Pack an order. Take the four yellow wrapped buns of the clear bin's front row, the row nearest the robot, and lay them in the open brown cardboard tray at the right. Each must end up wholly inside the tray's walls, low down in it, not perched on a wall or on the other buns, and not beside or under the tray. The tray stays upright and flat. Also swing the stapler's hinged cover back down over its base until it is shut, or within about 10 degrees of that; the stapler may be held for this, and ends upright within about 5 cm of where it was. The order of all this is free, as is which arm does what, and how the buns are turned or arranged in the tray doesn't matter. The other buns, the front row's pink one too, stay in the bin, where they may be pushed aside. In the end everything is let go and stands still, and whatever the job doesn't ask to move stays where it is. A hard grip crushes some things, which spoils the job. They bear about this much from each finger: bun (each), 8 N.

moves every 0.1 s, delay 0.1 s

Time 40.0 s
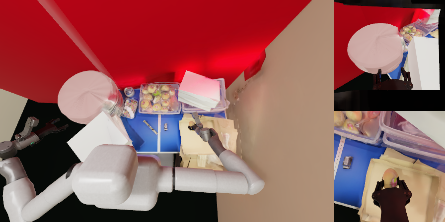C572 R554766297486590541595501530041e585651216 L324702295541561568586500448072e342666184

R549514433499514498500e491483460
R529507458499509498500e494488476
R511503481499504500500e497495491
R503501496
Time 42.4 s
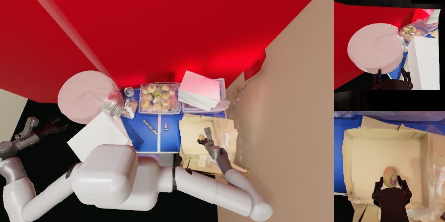C572 R572768273494591540599500513052e581644199 L324702295541561568586500448072e342666184

R469459527503484499520
R461463531503481500512
R462463531503482499500
R461464532503482499500
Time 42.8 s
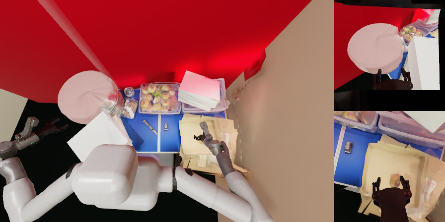C572 R560751282487590541594499534071e579641193 L324702295541561568586500448072e342666184

R460463532503480500500
R461463532503480500500
R461463532503481499500
R476478520503489499500
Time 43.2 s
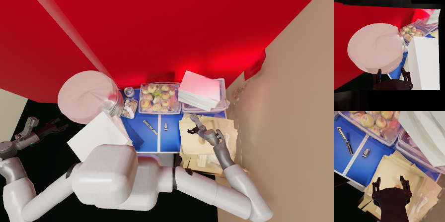C572 R544737294476590537581497559071e581644198 L324702295541561568586500448072e342666184

R492492508502497500500
hold
hold
R500500502e501501502
R499502508500498500500e503503509
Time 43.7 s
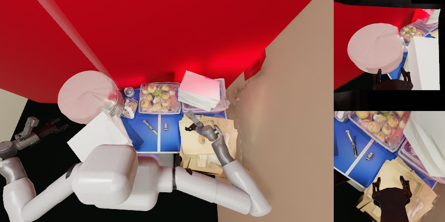C572 R540734297474589538577496563071e583645203 L324702295541561568586500448072e342666184

R497506516501495500500e505507519
R494509524502493500500e506510528
R490513529501491500500e506513536
R485516534501489500500e504516544
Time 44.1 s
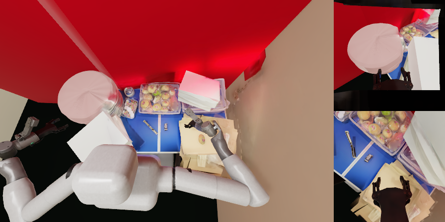C572 R538736305472588537572494569071e584649211 L324702295541561568586500448072e342666184

R479518539502488500500e501519549
R473520541502487500500e497521554
R467522542501486500500e491523557
R461523542501485499500e485524559
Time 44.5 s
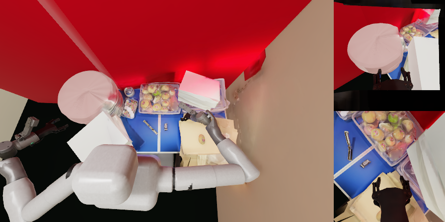C572 R529744321466588533558492581071e584656231 L324702295541561568586500448072e342666184

R454524540501485499500e479525558
R448523536501484500500e473525555
R445522531501484500500e469524551
R444521527501485500500e465522546
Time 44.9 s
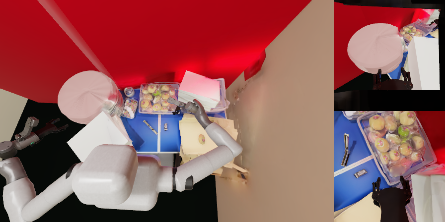C572 R510753337460588526538490592071e575666254 L324702295541561568586500448072e342666184

R443520522501486500500e462520542
R445518516500487499500e462518536
R449516510500488499500e463516529
R455513507500490499500e467513523
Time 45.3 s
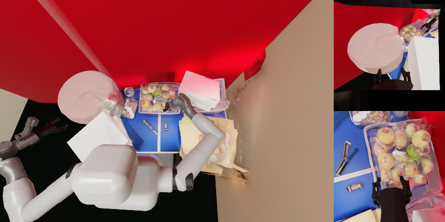C572 R487761345457588519519488598071e560674270 L324702295541561568586500448072e342666184

R463510505500492499500e472510517
R472507503500494500500e479507512
R484504501500497500500e488504506
R495502499e496502502
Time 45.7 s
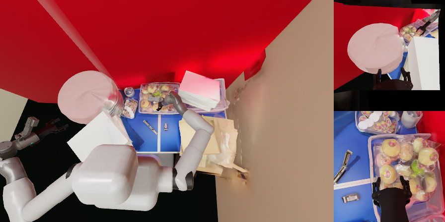C572 R474764347455588515508487599071e549678277 L324702295541561568586500448072e342666184

R499502499
hold
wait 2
R499506499496500500495
R499512499492500501495
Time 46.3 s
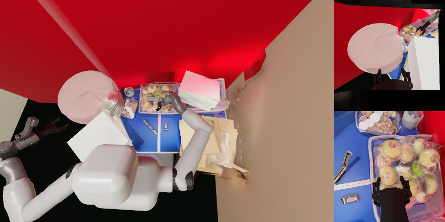C572 R473765347456589514508489599071e548678278 L324702295541561568586500448072e342666184

R499510500494500501500
R500511500494500500500
R498513499492500500500
R498510500495500500500
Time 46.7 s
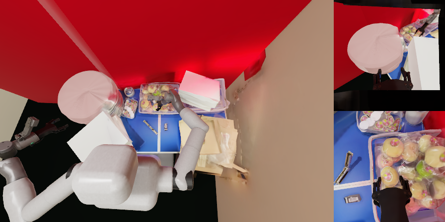C572 R472769347455589505508499600067e542680280 L324702295541561568586500448072e342666184

R499511500
R498514499
R497516498
R497512499
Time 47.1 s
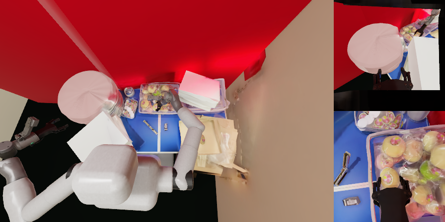C572 R471774347454589502508502600067e537682282 L324702295541561568586500448072e342666184

R499506499500500500487
R500502500500500500487
R501501500500500500492
hold
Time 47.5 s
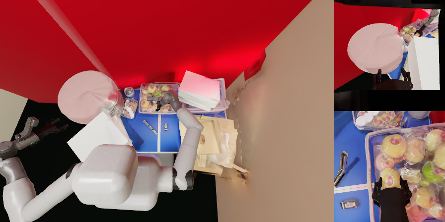C572 R471775347454589502508502600057e536683282 L324702295541561568586500448072e342666184

hold
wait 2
R501490498
R501479497
R500460498
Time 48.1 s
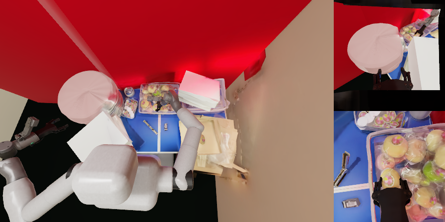C572 R471773345455589501508502600056e540680281 L324702295541561568586500448072e342666184

R499447497
R510449485
R523457471
R530463465
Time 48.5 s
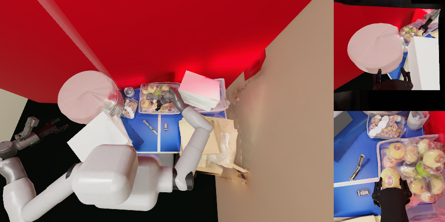C572 R474756340455589501508503600056e550674278 L324702295541561568586500448072e342666184

R528462465
R528462465
R528462464
R528462464
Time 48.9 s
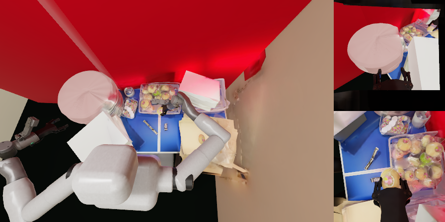C572 R486742325455589501508503600056e567666265 L324702295541561568586500448072e342666184

R528462464
R517476480
R505491496
R500497500
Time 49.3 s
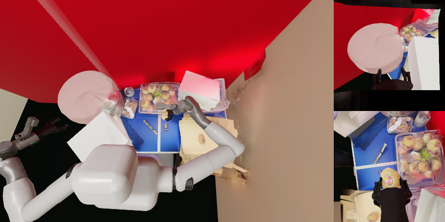C572 R495731313454589502508502600056e577660253 L324702295541561568586500448072e342666184

R500497501
R500498501
R500498501
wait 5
R506505501500502500500e502499496
R524517502499509501500e507496486
R550535502498518501500e513492471
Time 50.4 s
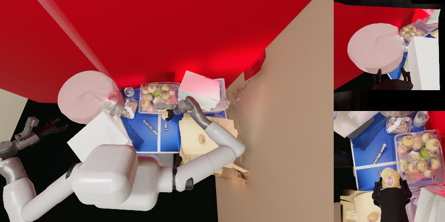C572 R498733314453588504513502599056e579659248 L324702295541561568586500448072e342666184

R576548499497527501500e516490458
R594554491497535501500e516488449
R607556480498540500500e512488444
R611553468499542498500e508489444
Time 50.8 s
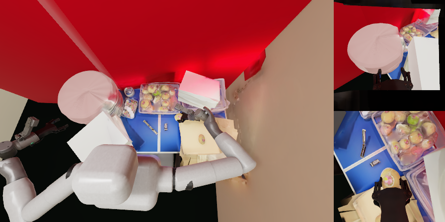C572 R527750314456587521551505586056e583655234 L324702295541561568586500448072e342666184

R604547457499540496500e503490450
R584537454498532496500e500492461
R552524465498519497500e499496476
R521509486499507499500e499500489
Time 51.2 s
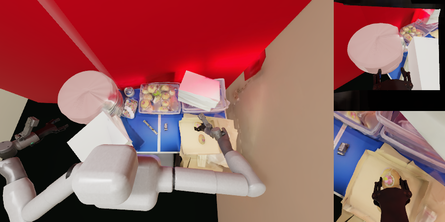C572 R565767299475589538586502550056e585652216 L324702295541561568586500448072e342666184

R504500500
R501499502
R501501499
R501502498
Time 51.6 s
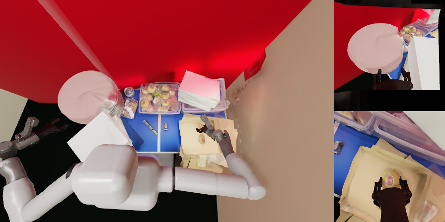C572 R568767298477589539588502547056e585652214 L324702295541561568586500448072e342666184

R501502498
hold
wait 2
R500506500
R500512500
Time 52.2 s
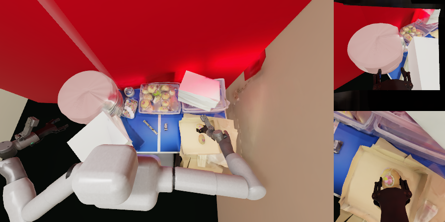C572 R568768297477589539588502547056e585652214 L324702295541561568586500448072e342666184

R499516499
R499512499
R499506499500500500512
R500502499500500500512
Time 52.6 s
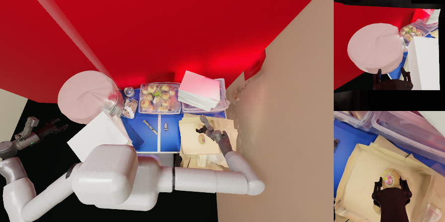C572 R568772297477589540588502547058e585653218 L324702295541561568586500448072e342666184

R500501499500500500508
hold
hold
hold
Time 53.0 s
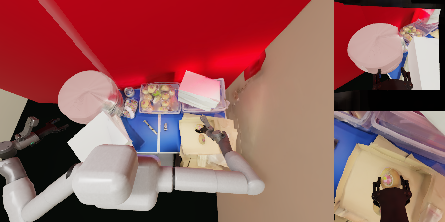C572 R568773297477589540588502547067e585652217 L324702295541561568586500448072e342666184

hold
R499476500
R499452500
R482447514504493501505
R463456523507485503505
R455462524507482504500
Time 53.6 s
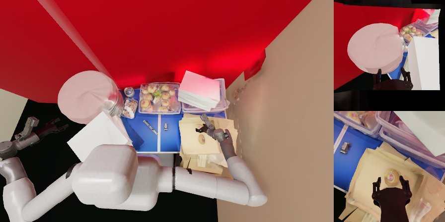C572 R563758298473588539584502554070e584651208 L324702295541561568586500448072e342666184

R457463523506483503500
R455462523505488502500
R455462523504492501500
R454462522502496501500
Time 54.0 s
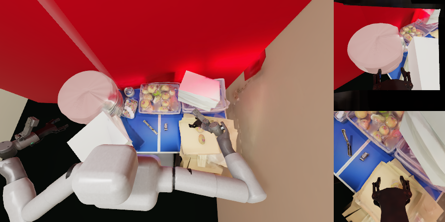C572 R546743306462585538572501570071e585651211 L324702295541561568586500448072e342666184

R455462523
R473476514
R491490506
R500498501
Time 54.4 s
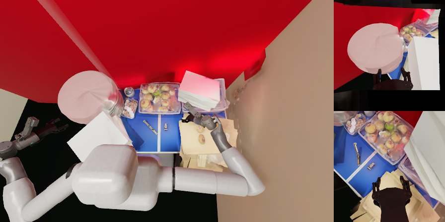C572 R532732313461584538570501571071e585652217 L324702295541561568586500448072e342666184

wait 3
R499499503e500500502
R496502508501499500500e500500509
R492506515e500500520
R487509522500499499500e499501530
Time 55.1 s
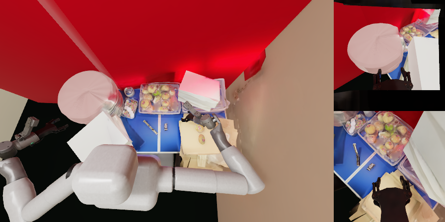C572 R531733315461584538570500571071e585652220 L324702295541561568586500448072e342666184

R482512528501498499500e497502539
R475515532e494503545
R469518534e490505551
R461521536500498500500e485508555
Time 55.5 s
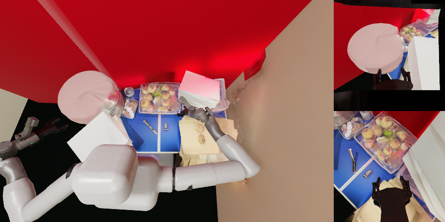C572 R523737328461583539569498572071e583653236 L324702295541561568586500448072e342666184

R453523537501498500500e479511557
R446523535e473513556
R440524532501499501500e467515554
R435524528e462517551
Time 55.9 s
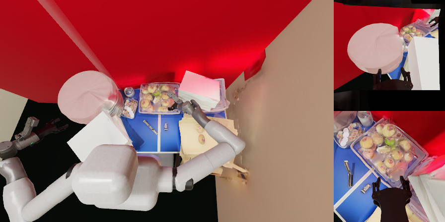C572 R503746343461583540568497573071e574657258 L324702295541561568586500448072e342666184

R431525522501499501500e457519546
R429523516501499502500e455520540
R430520511500500502500e454519533
R434518506500501502500e455518527
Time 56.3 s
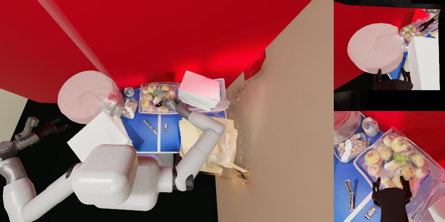C572 R475755352459581541569497573071e556664276 L324702295541561568586500448072e342666184

R438515502e457517521
R446513498500500502500e462514516
R455509497499501502500e468511511
R468508496e476509507
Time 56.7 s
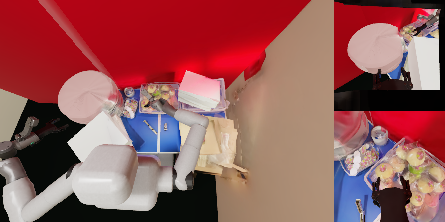C572 R451760353457580542570499572071e540670285 L324702295541561568586500448072e342666184

R481505497e486506503
R493503498e495502501
hold
hold
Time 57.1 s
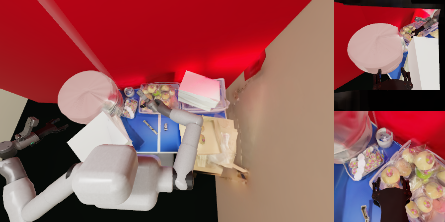C572 R445761352457580542570500572071e535672286 L324702295541561568586500448072e342666184

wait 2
R498506502502497503500
R497511503503494505500
R501514501502495503500
R500513502503494502500
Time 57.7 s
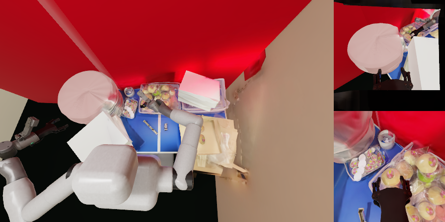C572 R444764353452577542566500575071e534674286 L324702295541561568586500448072e342666184

R497514503503493504500
R499513502502495503500
R500514501
R497514501
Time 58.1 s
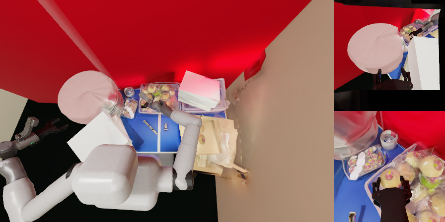C572 R443768355446573541560500580071e533676285 L324702295541561568586500448072e342666184

R495515501
R496513501
R499508499500499500490
R500504498500499500489
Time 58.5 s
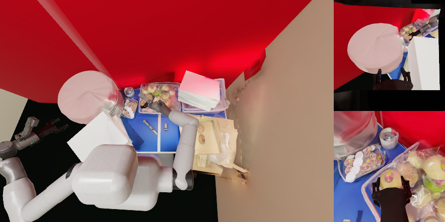C572 R441773356445573541560500580069e529679285 L324702295541561568586500448072e342666184

R501502498499500500492
R501502498
R501502498
R501502499
R501502499
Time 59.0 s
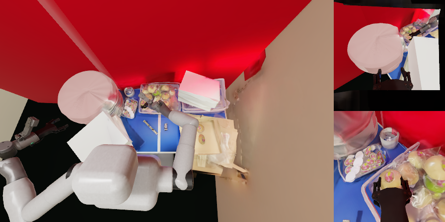C572 R441773356445573541560500580064e530679285 L324702295541561568586500448072e342666184

R501491498
R500479497
R499459498
R498445499
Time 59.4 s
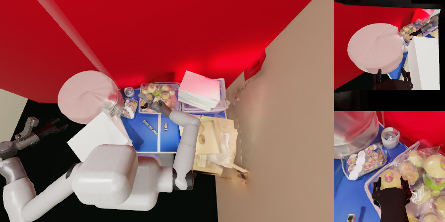C572 R442769353446574540560501580064e533676285 L324702295541561568586500448072e342666184

R513447489
R529455479
R538461474
R536460473
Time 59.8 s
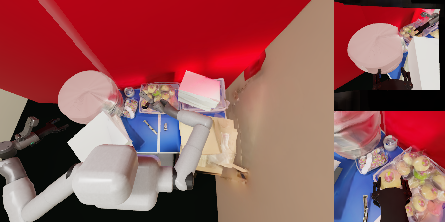C572 R450751347445574540560501580064e547666282 L324702295541561568586500448072e342666184

R535460473
R536461473
R537462473
R536462472
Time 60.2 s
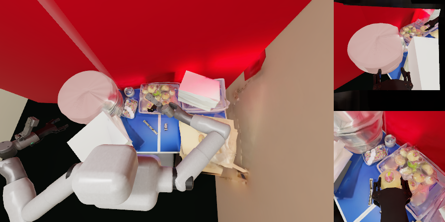C572 R467734333445574540560501580064e566656269 L324702295541561568586500448072e342666184

R520475485
R505489497
R499497500
R500498501
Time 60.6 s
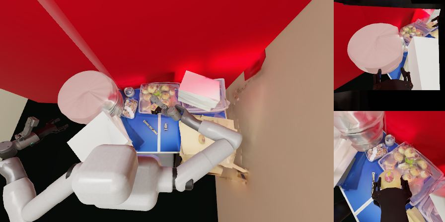C572 R472729329445573540560501580064e573653261 L324702295541561568586500448072e342666184

R500498501
R500498501
R500498501
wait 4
R505502501e502500498
R520509504501503500500e507501489
R541519506502507499500e513502478
